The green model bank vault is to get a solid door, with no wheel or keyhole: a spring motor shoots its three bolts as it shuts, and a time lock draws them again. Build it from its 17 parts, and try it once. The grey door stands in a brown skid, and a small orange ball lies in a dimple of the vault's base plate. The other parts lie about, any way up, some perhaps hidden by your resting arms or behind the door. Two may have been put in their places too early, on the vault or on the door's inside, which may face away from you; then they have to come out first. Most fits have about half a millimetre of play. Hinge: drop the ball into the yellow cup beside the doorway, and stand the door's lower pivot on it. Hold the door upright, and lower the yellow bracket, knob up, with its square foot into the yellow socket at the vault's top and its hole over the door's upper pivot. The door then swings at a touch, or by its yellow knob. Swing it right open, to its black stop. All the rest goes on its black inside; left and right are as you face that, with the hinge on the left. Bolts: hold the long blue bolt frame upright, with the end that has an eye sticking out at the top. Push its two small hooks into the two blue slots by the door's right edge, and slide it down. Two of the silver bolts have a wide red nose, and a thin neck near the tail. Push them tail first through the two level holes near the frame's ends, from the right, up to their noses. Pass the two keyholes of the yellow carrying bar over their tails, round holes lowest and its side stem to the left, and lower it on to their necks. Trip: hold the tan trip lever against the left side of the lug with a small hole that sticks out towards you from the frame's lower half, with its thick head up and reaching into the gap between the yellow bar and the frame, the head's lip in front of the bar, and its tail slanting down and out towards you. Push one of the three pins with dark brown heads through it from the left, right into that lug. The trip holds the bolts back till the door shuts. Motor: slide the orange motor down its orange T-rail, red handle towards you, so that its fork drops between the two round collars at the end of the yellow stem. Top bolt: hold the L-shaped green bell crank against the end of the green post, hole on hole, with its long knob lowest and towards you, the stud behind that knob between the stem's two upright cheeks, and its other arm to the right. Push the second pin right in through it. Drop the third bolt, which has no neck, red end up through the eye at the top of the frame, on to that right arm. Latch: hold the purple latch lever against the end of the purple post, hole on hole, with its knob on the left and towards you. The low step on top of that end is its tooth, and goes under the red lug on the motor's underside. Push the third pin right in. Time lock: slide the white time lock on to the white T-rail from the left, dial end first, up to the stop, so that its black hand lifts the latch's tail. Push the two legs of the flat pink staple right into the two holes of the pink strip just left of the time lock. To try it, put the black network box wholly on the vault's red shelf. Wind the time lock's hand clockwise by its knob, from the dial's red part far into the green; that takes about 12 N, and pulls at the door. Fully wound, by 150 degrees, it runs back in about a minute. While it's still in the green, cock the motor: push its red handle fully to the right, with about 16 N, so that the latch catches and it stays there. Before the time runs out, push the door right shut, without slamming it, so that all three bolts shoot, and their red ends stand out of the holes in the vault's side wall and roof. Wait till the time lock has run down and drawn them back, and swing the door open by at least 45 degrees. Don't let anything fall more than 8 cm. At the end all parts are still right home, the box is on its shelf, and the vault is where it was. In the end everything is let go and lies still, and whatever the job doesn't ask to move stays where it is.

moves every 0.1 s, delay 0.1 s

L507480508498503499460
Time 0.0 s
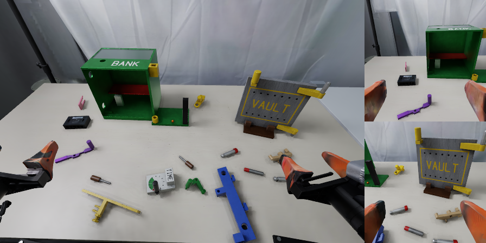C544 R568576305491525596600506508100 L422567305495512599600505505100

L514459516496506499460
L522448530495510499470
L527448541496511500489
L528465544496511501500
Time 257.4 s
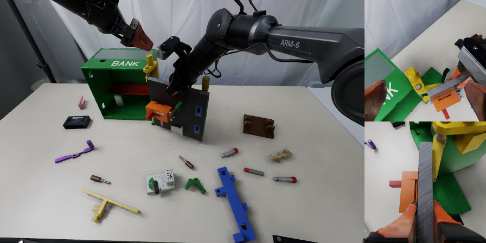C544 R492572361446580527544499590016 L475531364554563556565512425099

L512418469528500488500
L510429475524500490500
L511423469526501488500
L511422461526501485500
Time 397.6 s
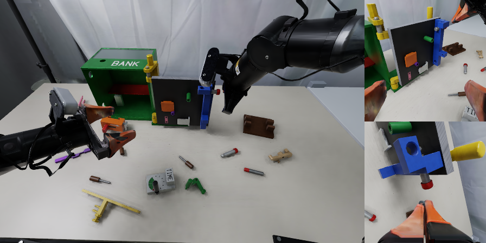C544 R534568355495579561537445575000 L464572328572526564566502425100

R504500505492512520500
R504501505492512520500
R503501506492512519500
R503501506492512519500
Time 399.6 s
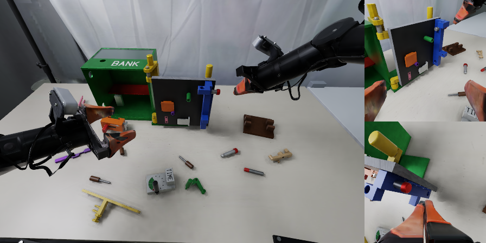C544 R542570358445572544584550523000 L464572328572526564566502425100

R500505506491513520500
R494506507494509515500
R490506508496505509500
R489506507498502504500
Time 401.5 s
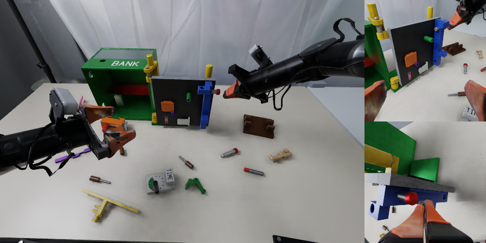C544 R535574360438566543575565508000 L464572328572526564566502425100

R500499503
R500499502
hold
hold
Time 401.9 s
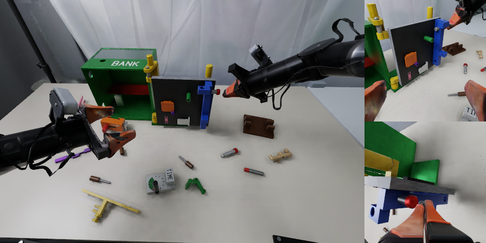C544 R535574361438565544575566507000 L464572328572526564566502425100

R495499501501500501500
R489499502
R485499502
R483499502
R486499502
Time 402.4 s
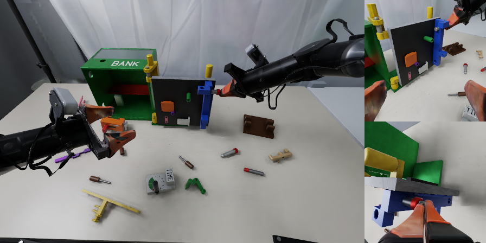C544 R531574361438564545575566508000 L464572328572526564566502425100

R488499502500501501500
R489499497499499501500
R489499494499498501500
R489499492498497502500
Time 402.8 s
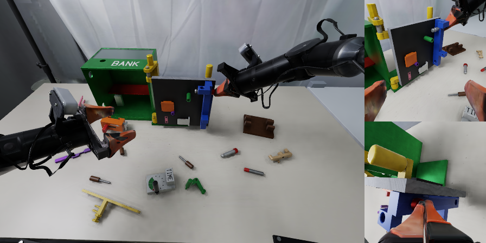C544 R527574361437564544574567508000 L464572328572526564566502425100

R492499493498497502500
R492499494499498501500
R492499494
R493499494
R493499494
R495499496
R497500498500500501500
R499500500500501500500
R501500502
R503500503500502500500
R502500502
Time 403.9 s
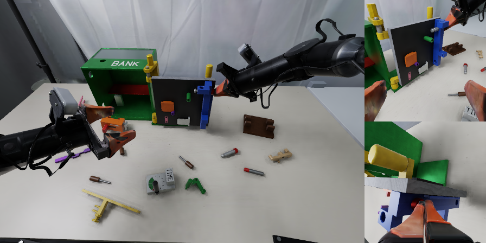C544 R527574362438564545574566508000 L464572328572526564566502425100

R502500502
hold
hold
hold
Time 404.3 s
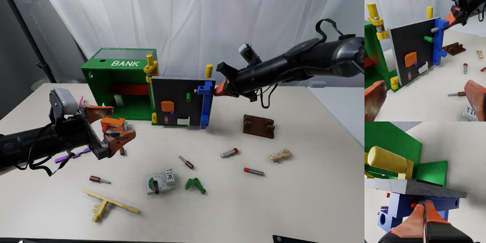C544 R527574362438564545574566508000 L464572328572526564566502425100

R512494494
R525488489
R534483484
R529490480502492495540
R521500479503484492540
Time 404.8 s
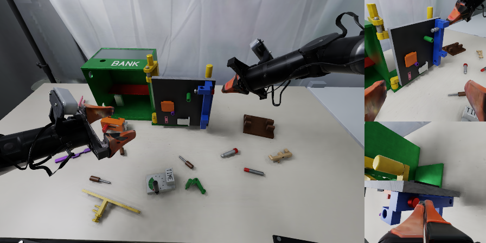C544 R536569360439563547574566508011 L464572328572526564566502425100

R513510481504479490540
R509514484505477489540
R506516488506476489540
R506517489506476489540
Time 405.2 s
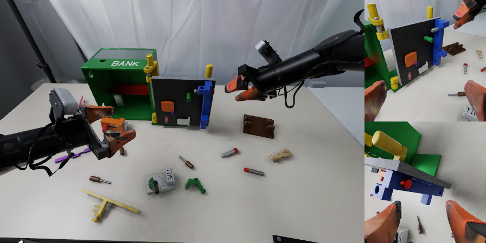C544 R539572356436568536577557529075 L464572328572526564566502425100

R506517489506476490524
R507517488506477490509
R506517488505477490500
R506516488505476490500
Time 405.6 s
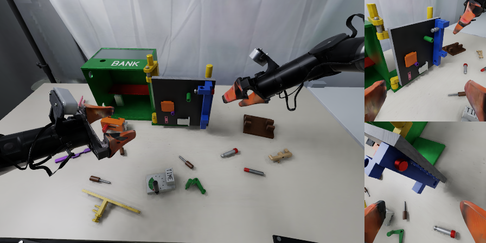C544 R540578353436572525572547551099 L464572328572526564566502425100

R506516488505476490500
R506517488505476490500
R507517488505477490500
R506517488505477490500
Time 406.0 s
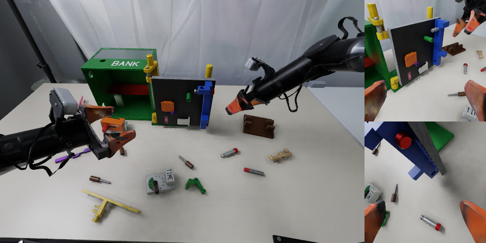C544 R542583351439578514562535570099 L464572328572526564566502425100

R506517488505476490500
R505517488505476490500
R505517488505476490500
R505516488505476490500
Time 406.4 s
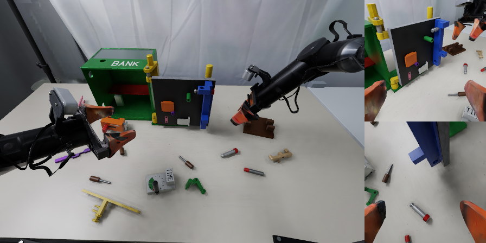C544 R544587349444583507548525584099 L464572328572526564566502425100

R505516488505476490500
R506516488505476490500
R506517488504476490500
R506517489504476489500
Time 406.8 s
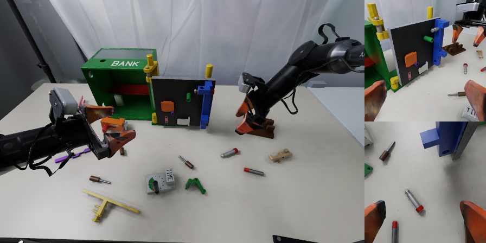C544 R546593346454589499525514596099 L464572328572526564566502425100

R507517490505477489500
R507516490505477490500
R507517491506477490500
R507519490505477490500
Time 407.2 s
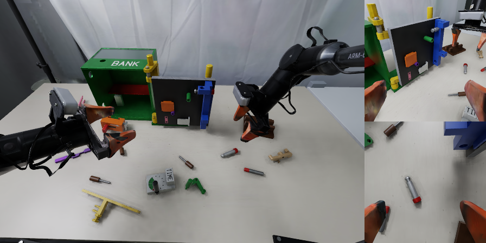C544 R547597344464593495501505600099 L464572328572526564566502425100

R506515491502484492500
R506514491502486493500
R506513490501486493500
R506513490502486493500
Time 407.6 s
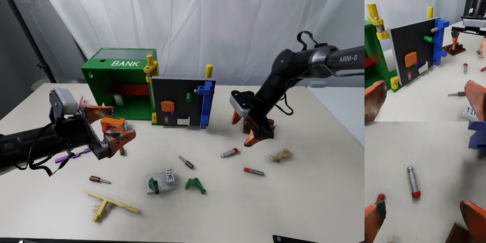C544 R548601343472596494484501599099 L464572328572526564566502425100

R505510492501490495500
R504510492500491495500
R504510492501489495500
R505511491501488494500
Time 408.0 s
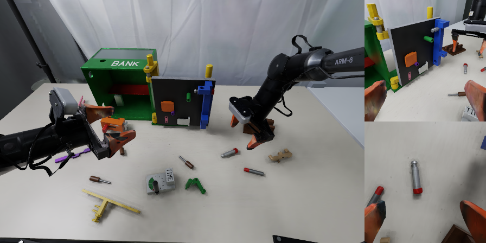C544 R549603342477597494475500597099 L464572328572526564566502425100

R505512491501488494500
R505509492500492496500
R504506493499495498500
R503504494499498499500
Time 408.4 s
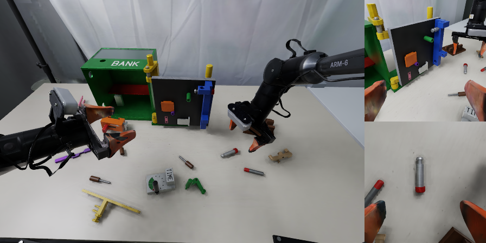C544 R549605341482598495465498594099 L464572328572526564566502425100

R502503494
R502503494
R502503494
R503503494
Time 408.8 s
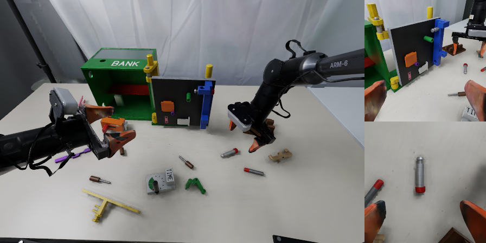C544 R549605341482598495464498593099 L464572328572526564566502425100

R502502494
R502502494
R502502494
R502502494
R502502494
R502502495
R502501496
R501500498
hold
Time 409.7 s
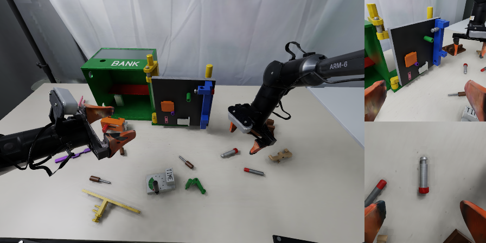C544 R550606340483598493464500593099 L464572328572526564566502425100

hold
hold
R499508499500499500460
R497517499500499500460
R498516500500499500460
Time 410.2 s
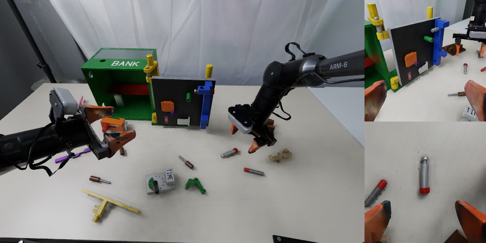C544 R550608339483598494463500593066 L464572328572526564566502425100

R497518501500500500467
R496518500499500500480
R496519500500500500493
R496514500
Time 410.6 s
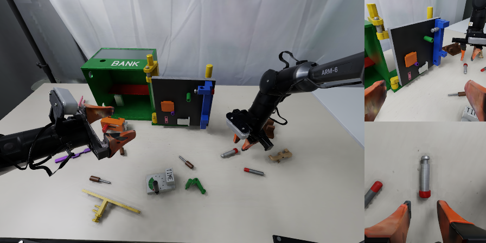C544 R550613339484598493462500593034 L464572328572526564566502425100

R497512500
R496511501
R496512500
R496511500
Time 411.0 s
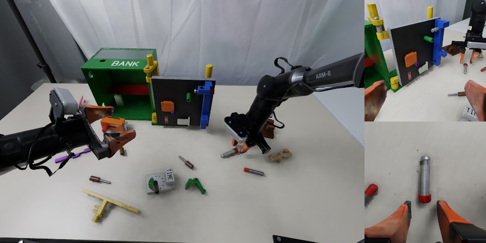C544 R549616339484599494462499592034 L464572328572526564566502425100

R497511500
R497511500
R497509500
R498506499
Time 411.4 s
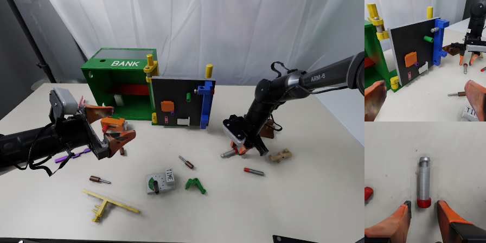C544 R549618339484599494462499592034 L464572328572526564566502425100

R498504499
R498504499
R498503500
R498503500
R498503500
R498503500
R498503500
R498503500
R498503500
R498503500
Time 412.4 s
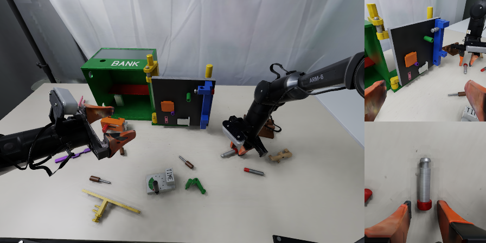C544 R548619339484598494462500593034 L464572328572526564566502425100

hold
hold
hold
R500500500499500500466
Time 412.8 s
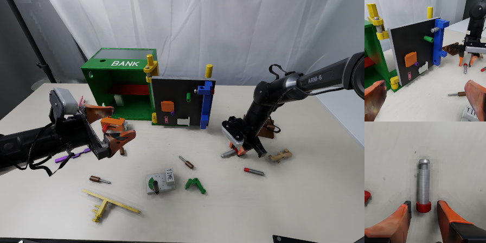C544 R548619339483598494462500593034 L464572328572526564566502425100

R500500500500500500466
R500500500500500500480
R500499500500500500483
R500499500500500500483
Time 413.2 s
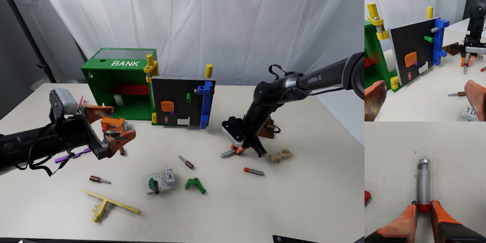C544 R548620339483598494462500593017 L464572328572526564566502425100

R500499500500500500483
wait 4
R502484503502501500490
R504468506505503500490
R504470513511506500490
R504478519516509499490
R506489522520511498490
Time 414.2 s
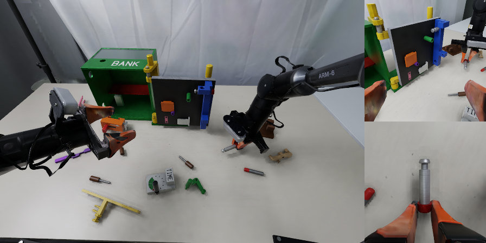C544 R548613341483598500465494594017 L464572328572526564566502425100

R507495521521511498490
R507496520522510499490
R505496520523510500490
R503495519524509501490
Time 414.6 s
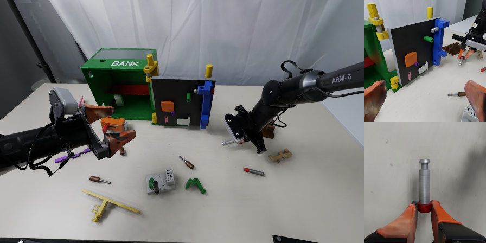C544 R550612347486596526477472593017 L464572328572526564566502425100

R501495518525508501490
R499493517525506503490
R496492517525505504490
R494489517525504505490
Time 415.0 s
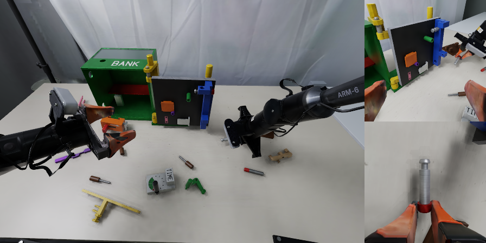C544 R550613350488586549484450585017 L464572328572526564566502425100

R492488517525504507490
R488486516525502510490
R486486516524501511490
R485487516523501512490
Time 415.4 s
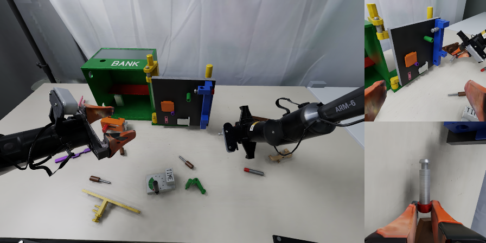C544 R548611354485572568491431572017 L464572328572526564566502425100

R485487517522500513490
R489489512516500509490
R489492511512500508490
R490495510509500506490
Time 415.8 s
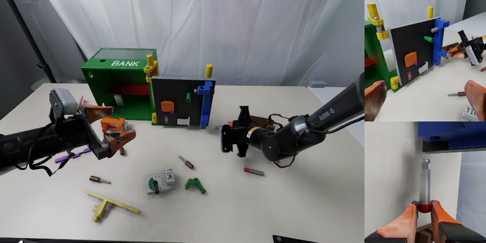C544 R545609359479555581499417556017 L464572328572526564566502425100

R490496510507500506490
R491495510506500505490
R493494509505500504490
R493494510505500503490
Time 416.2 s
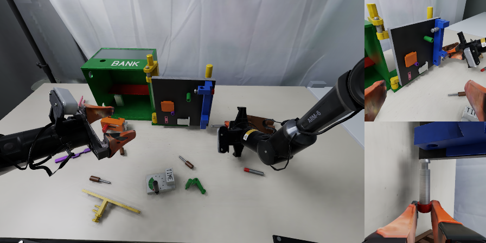C544 R542609360477550583502415552017 L464572328572526564566502425100

R492495510504500503490
R492495511503500503490
R493495510503501502490
R495495508503501502490
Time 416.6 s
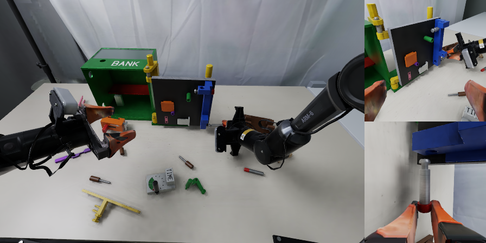C544 R540610362476549584502414551017 L464572328572526564566502425100

R497495506502501502490
R499495505
R499494505
R498494505
